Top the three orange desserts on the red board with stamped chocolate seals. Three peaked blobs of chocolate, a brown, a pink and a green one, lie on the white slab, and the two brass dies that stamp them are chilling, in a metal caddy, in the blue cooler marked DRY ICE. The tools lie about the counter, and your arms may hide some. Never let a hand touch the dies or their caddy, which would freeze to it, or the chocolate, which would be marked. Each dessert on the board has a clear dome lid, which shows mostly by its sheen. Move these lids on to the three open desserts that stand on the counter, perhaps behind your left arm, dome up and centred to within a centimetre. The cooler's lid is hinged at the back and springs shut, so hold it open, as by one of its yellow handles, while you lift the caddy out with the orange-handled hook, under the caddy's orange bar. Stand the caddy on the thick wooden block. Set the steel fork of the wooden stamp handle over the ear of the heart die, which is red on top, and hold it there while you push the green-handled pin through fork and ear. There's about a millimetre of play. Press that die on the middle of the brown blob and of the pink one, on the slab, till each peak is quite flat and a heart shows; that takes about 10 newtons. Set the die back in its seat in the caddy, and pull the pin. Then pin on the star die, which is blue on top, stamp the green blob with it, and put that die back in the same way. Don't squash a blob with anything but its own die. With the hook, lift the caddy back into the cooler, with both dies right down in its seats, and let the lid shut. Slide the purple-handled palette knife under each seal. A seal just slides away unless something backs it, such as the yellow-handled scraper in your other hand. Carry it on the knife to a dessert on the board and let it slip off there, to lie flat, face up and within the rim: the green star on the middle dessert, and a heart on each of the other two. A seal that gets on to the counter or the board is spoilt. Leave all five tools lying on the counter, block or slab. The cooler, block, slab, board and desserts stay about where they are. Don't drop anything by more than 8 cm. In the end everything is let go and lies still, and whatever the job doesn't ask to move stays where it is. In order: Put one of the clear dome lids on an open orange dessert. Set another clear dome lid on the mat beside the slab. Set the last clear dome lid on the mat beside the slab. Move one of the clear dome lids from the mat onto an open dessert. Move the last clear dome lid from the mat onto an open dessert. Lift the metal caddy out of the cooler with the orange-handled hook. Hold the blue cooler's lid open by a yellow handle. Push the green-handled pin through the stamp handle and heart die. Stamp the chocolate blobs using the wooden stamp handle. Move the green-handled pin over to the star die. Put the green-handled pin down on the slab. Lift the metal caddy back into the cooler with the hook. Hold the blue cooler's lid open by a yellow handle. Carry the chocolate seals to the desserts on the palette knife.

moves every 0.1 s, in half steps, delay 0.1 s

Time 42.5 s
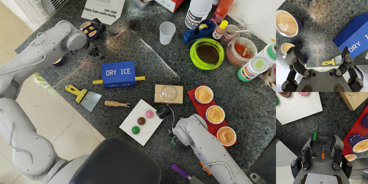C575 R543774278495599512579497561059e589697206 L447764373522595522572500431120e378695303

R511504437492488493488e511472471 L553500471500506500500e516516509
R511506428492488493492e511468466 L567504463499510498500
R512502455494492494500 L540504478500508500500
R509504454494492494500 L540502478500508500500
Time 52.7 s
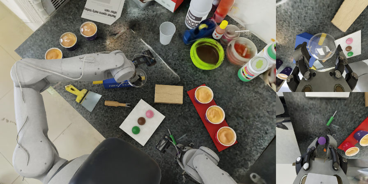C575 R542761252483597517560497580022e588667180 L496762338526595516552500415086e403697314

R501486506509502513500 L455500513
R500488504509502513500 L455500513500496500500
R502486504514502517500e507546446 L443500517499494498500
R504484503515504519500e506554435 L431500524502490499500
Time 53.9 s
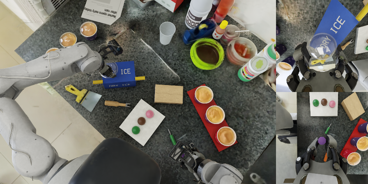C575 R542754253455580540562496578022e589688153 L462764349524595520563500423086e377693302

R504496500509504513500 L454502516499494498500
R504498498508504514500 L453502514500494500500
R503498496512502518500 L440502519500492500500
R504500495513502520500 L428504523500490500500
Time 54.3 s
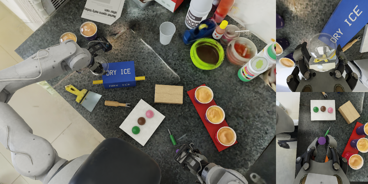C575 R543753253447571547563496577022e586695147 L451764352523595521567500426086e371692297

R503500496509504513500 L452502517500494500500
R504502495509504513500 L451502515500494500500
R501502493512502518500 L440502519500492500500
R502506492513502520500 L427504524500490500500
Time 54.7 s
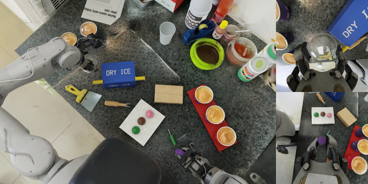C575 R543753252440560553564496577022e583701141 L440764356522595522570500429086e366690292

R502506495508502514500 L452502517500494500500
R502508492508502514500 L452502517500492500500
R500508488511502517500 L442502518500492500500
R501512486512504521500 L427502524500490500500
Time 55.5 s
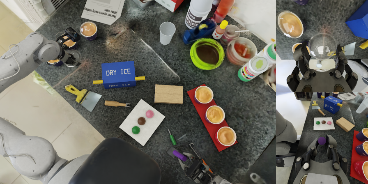C575 R542755249430536562566497575022e578707135 L417765363520595524577500436086e361688285

R499518485505500513500 L452502517500492500500
R499518485507502512500 L452502517500492500500
R497516481511502517500 L444504519499494498500
R497520479510502518500 L434504520500490500500
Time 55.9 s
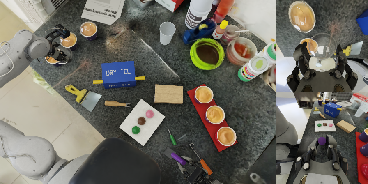C575 R542758245428523565567498575022e578706135 L406766367519595525580500439086e360688283

R499518485507500512500e523478526 L450502516500492500500
R499510494503500505500e519480522 L467512511
R497508495 L477522508
L482524505498498501500
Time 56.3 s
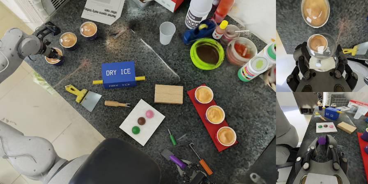C575 R541761243427515567567500574022e581703138 L396768370518595526582500443086e359687282

L489518504
L491514505
L493512504500498500500
L495510503
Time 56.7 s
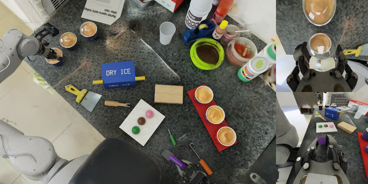C575 R541761243427515567567500574022e581703138 L393771371518595526583500444086e360688283

L495510503
L495510503
L495510503
L496506502
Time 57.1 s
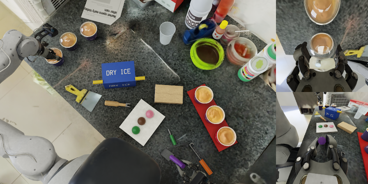C575 R541761243427515567567500574022e581703138 L392773371517595526583500445086e360688283

hold
hold
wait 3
R512512489
R522522479
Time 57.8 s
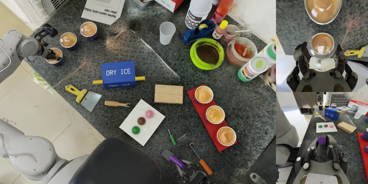C575 R542761242427515566567499574022e581703138 L391774372517595526583500444085e360688284

R531532474
R529532475496500500500
R529536475494500497500
R528538473494500494500
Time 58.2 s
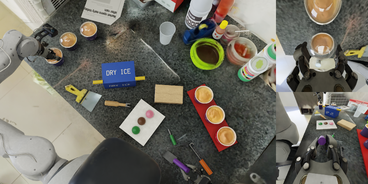C575 R547765238427514566567500574022e581703138 L391774372517595526583500444085e360688284

R528538473493500492500
R527540474492500493500
R526538477492500493500e508492510
R524542478491500491500
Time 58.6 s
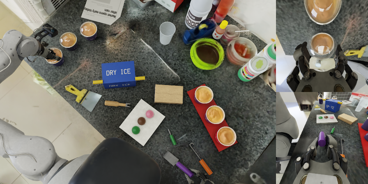C575 R552772233427520566567500574022e581703139 L391774372517595526583500444085e360688284

R521544480490500490500 L500508500
R518540483491500491500 L500514500
R513530486493500492500 L499512498
R509526488493500492500 L499512498498498501504
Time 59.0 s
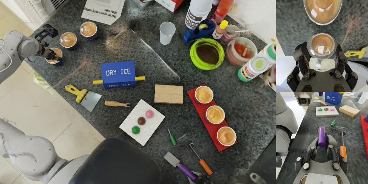C575 R556779230429528565567500574022e582702140 L392775372518595526583500444085e360688284

R509526491493500492500 L499514498
R510524492494500494500 L499514498
R506516494495500496500 L499508498
R503514494495500496500 L500508496500500500504
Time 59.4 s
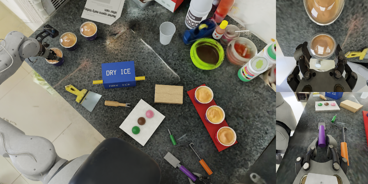C575 R558783228430532564567500574022e583702141 L391776372517595527584500445082e361689285

R504514495 L502508495
R505514497496500497500 L500508491498500501504
R504516495494498497500 L500508491
R503516494494498494500 L498508492
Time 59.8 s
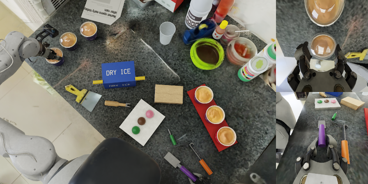C575 R558785228431535563567500574022e583701142 L392776373518594528584500445079e361689285

R503514494495500496500 L498508492496500502504
R503508496499500498523 L498508492496500502540
R502504499499500498523 L498508492496500502540
R502504499497500499517 L497506495498500501532
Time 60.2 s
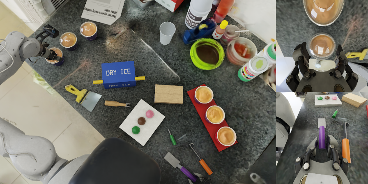C575 R559787227431537562567500574034e584701142 L392777372517595527584500445099e361689285

L499502498500500500512
hold
hold
hold
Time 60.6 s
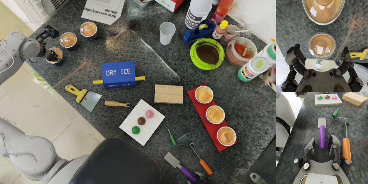C575 R559787227431538562567501574044e582702140 L392777372517595526584500445120e360688284

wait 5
R504462503500508496500 L500454500
R509422504501514493500 L502408499502502499500
R522414524514530488500e401528404 L520400498518512499500
R528444519510534481500e426494436 L531422485528520501500
R518472504502534483500 L536450474529524502500
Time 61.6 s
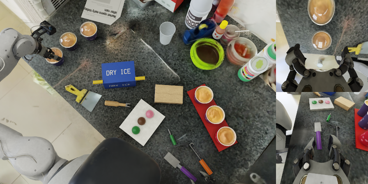C575 R562776229443542570576494565044e567708125 L393763370517593531580505441120e357686278

R519474506502534483500 L534464475530524501500
R520476507502534483500e443482463 L536474471530524500500
R521474509505534484500e450478471 L533478468529522502500
R515478506502532483500 L535480467529522502494
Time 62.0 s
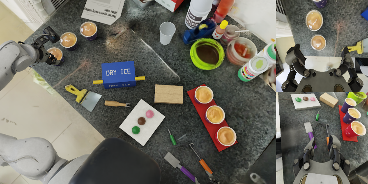C575 R567771231468547582588482544044e555706116 L400756365523585548569521430120e352683266

R517478506502532483500 L537484468529524502494e493476454
R518474508503532485500 L536490466529524502488e496476459
R518476508502532483500 L536496462527524503488
R516476507502532483500 L538502461526522502488
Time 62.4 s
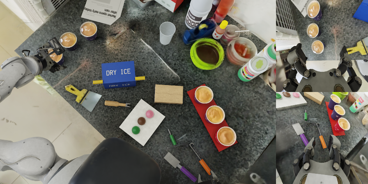C575 R572767233495549587593470522044e545706112 L408752359531572562555539426109e351679256

R516476507503532485500 L539504463526522502488
R506486506507540533500 L540506460527522503488
R497494504514548579500e486512499 L540506460527522503488
R501496502516552592500e488510500 L540508460524524503488
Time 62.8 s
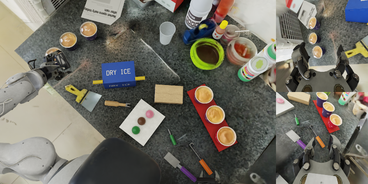C575 R574763234514548587598483494044e537708110 L416752353541558570542556429092e350677251

R500498500514550593500 L538508461526524502488
R500498500516550592500 L538508461527522503488
R504496500515552590500 L539510458525522504488
R504498498516552592500 L542508461526524502488
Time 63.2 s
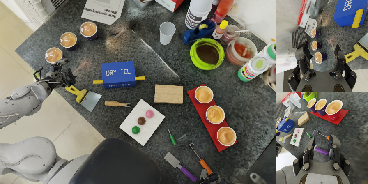C575 R574763234513548587576551460044e534712110 L424752345552544573529572437075e350676250

R503496501516550592500e473530506 L542508461526524502488
R504498500516552592500e472534506 L541510462527524503488e504500537
R504498500515552590500 L539510463527522503488e505502543
R503498501516552592500 L536516462525524504488
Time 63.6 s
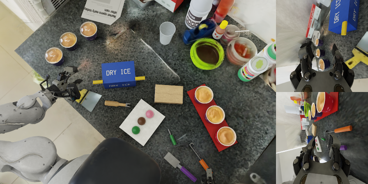C575 R574763234513548587507587451044e528719112 L433752338564528571518585450058e351677255

R504494503516552592500 L535516465525524504488
R507494501516552592500 L530524472527522503488
R505494502518554591500 L526532477527522503493
R511506503495534553500e502538524 L517550481525524504500
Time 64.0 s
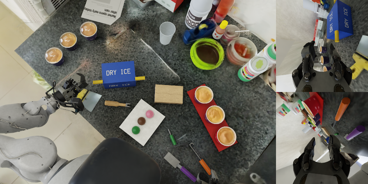C575 R573763234512549587433568471044e519732117 L440754331575515564508594468043e352681265

R513516507473508517500e578502496 L510558490527524503500
R507522505461494503500 L504570495528522505500
R507520505462494502500 L504576498526522506500
R502506508479496500500e590462489 L505548504522516502500e494580481
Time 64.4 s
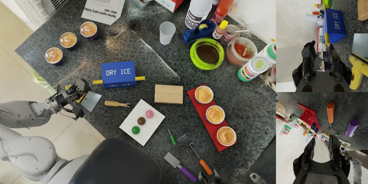C575 R576768234510566574419548468044e528736120 L441765328584507554502599483041e356690275

R504508507479496500500e606442490 L510530506516512500500e492566473
R504528498464494506500 L510516506509508500500e492552468
R507528501459492504500 L508500510
R509524504461492503500 L500494509
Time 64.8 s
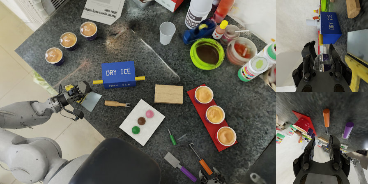C575 R576772235506580560417537458044e550727122 L442770328587504549500600491041e354699270

R510522506461494503500e635414558 L500498504e491522464
R514524504461494503500e629394573 L500500504e490530453
R514524501462492502500 L498494508
R513520499468494499500 L499494507
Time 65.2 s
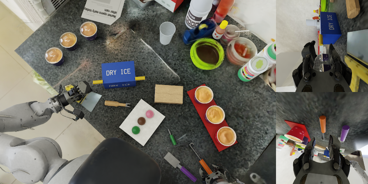C575 R577777236499593536417519448044e575711134 L442770328587504549500600490041e353703264

R513514499474494498500 L498496505e497524465
R508508498484496500500 L498498505e495530453
R508508498487498501500 L497492511
R502512499485498501500 L499494507
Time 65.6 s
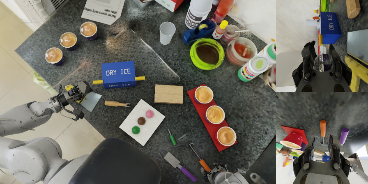C575 R579779236497598522418510444044e586695147 L442770328587504549500600490041e352707259

R506512499482498501500 L500498504e501522472
R505512497483496502500 L500498504e501526465
R506512499485496501500 L498492508
R502508499491498500500 L499494507
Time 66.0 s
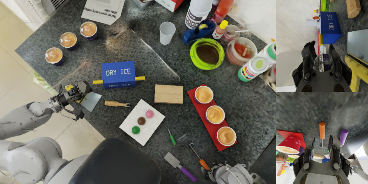C575 R580781236495599511418502443044e590687157 L442770328587504549500600491041e352710254

L500498504
hold
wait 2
L516500512502506499500
L529502520502512499500
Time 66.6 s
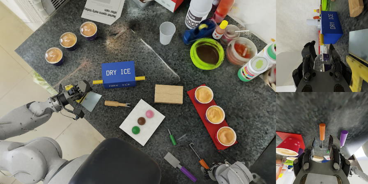C575 R580782236495600508419500442044e591685160 L443770329587504548501600491041e352710255

R500516500 L534500525502512499500
R500528500 L529498520502510499500e511526517
R498532496 L525498516501508497500e512526509
R498520496 L511498512
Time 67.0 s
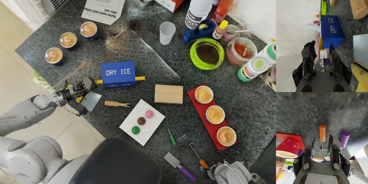C575 R580785236495599509418501442044e591685161 L449770332591503541501600492041e354714260

R498516496 L509500509500504500500
R499516498e503516501 L511500508
R499518498e503516501 L512498509500504500500
R499516498 L509500509
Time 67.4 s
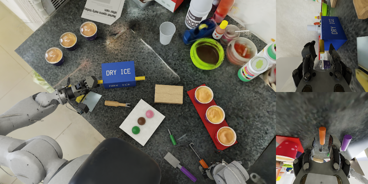C575 R579789236495600508419500442044e592686163 L451770334592502538501600491041e356717261

R499512498 L508500510502504499500
R500512500 L508500507
R500512500 L508500510500502500500
R501510497 L507500505
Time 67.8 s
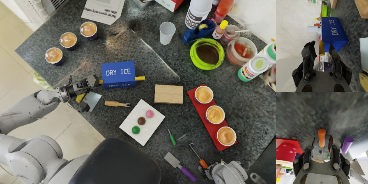C575 R579791236494600508419500442044e592687164 L453770335593502536501600492041e357718263

R502504499500500500460 L503498505500502500481
R500502500500500500460 L501500502500502500481
R500502500500500500468 L499500503500500500489
R499502498500500500480
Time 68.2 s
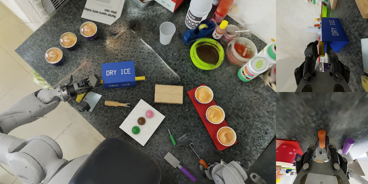C575 R579792236495600508419500442020e592687164 L454770335594502535501600492024e357718264

R499502498500500500480
R499500498500500500480
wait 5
R497472504 L499490503490500499500
R493442508504500503490 L498482505478500498500
R491426521508500502490 L502474504476502497500
R497452515507502501490 L503482501487502498500
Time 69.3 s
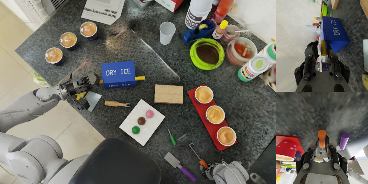C575 R578786236493599508418499442020e591687161 L453769337593505535502598481024e356715265

R484464529512500505490e496512484 L501482502487502498500
R468462541516500509490 L500478504478500498500
R460456547520500512490 L501472506476500497500
R456462549523500513490 L500472509476502497500
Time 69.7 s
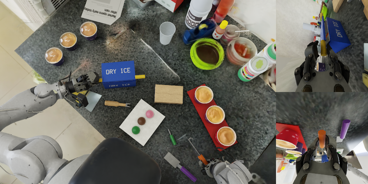C575 R573777242489598517418501442020e591688158 L453765337594509534503594466024e355710267

R457466555523500513490 L500474509477502496500
R456468554523500513490 L500474512477500496500
R473480531513498507490 L499482507487500498500
R471482530513498507490 L500482509487500498500
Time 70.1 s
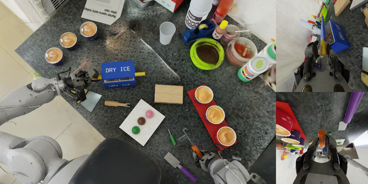C575 R565771252481593532418503443020e590688158 L453761339594513532504587451024e354706267

R462474546519500510490 L500482512478500498500
R453470551521500514490 L500474516477500496500
R471482530511498508490e503512505 L501482511489500497500
R471482530513498507490e504514507 L500484509487500498500
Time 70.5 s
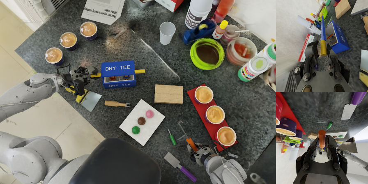C575 R558766260475587542418504443020e591688159 L453758341594516530506579439024e354705268

R461476544520500512490 L498484513477500496500
R454472548521500514490 L497478520477500496500e502482517
R472482529511500508490 L499484514487500498500e502486512
R471482530511498508490 L499488514488500500500
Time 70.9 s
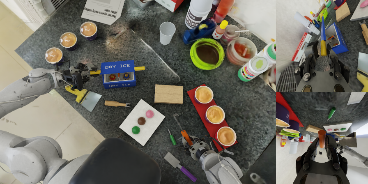C575 R551761268469579553417505444020e592689162 L453755343595519527507569428024e354703270

R462474546519500510490 L497488515478500498500
R453470551523498513490e507512526 L496482523477500496500
R468482529513498507490e503516514 L498486517487498498500
R470484528511500508490 L499488519487498498500
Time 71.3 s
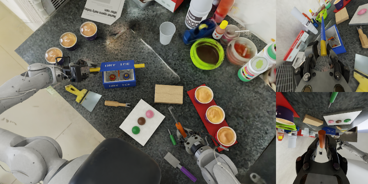C575 R544756276464570562417506445020e593689166 L452754346595521524507557418024e355701273

R460476543518500513490 L499488519480500497500
R450470550521498514490 L499486523478500498500
R471484530511498508490 L498490517487500498500
R471482530513498507490e504518523 L499490519487500498500
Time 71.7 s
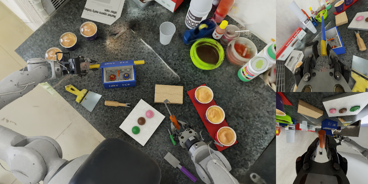C575 R537751284459559569416506446020e593691171 L452752349595523521508545411024e356699276

R463474545519500510490e504526532 L497492520478500498500
R450470550521498514490 L497490524477500499500
R468484529512498509490 L498492517487498498500
R487496509523478471490 L498494522481498499500
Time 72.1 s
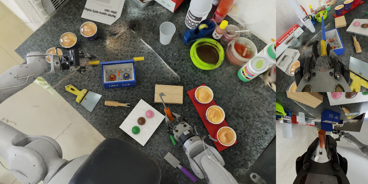C575 R530746292455548576416507446020e594694176 L452751352595524517509532406024e359695282

R500500504539462438490 L498496529467500498500e533460552
R499498503543456429490e499500503 L496496539464500497500e546454566
R499498503543454429490e500502500 L497504536462500498500
R499496503543456429490 L496506523479500500500
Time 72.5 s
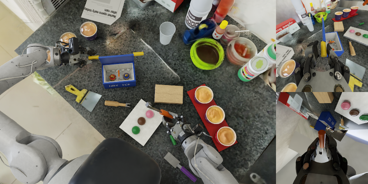C575 R529746292455547576448555435020e594693178 L451749358596525511510508401024e365689290

R501498502543456429490 L498506508
R497496499543454429490 L497506499
R497500499542454427490
R498498501542454427490
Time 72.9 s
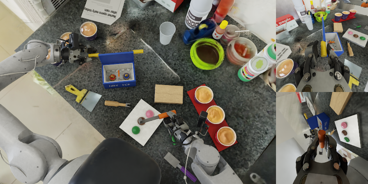C575 R530747292455547576509587452020e594691179 L451749360596525510510502400024e368686294

R496498500543454429490e499498503
R498498501543454429490e500500500
R498500501543456429490
R500500500543456429490
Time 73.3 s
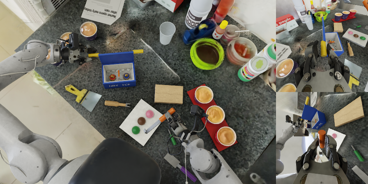C575 R530747293455547576566575493020e594689180 L451750360596525510510502401024e368686294

R496500497540454428490
R497500499542454427490
R497498499542454427490e500492504
R480488522528480460490e500502525
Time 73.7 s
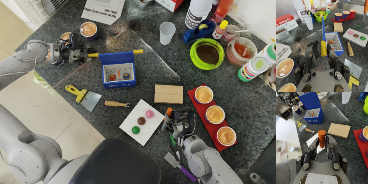C575 R530747292455548576589524538020e593686182 L451750360596525510510502401024e368686294

R461476544517506493490
R446474548512508500490
R443476545512506500490
R447474549513508499490
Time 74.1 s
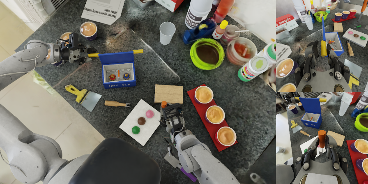C575 R524743301462542582592509538020e592686191 L451750360596525510510502401024e368686294

R448478547512508500490
R446476548512508500490
R446476550512508500490
R446476550512508500490e474532569
